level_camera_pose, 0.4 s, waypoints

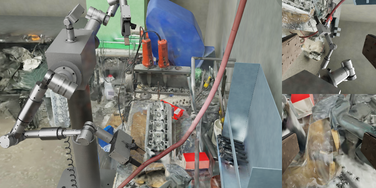R 1 1144 1128, 78 62 -6, -10 2 -99, 78. L -71 747 1612, 11 49 -87, 10 -87 -48, 78. Camera 1301, 0 56 83, 100 0 0
R500786532578562494490502401078 L482687653511549413510413452078

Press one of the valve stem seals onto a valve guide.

L502691629515550415474419448078
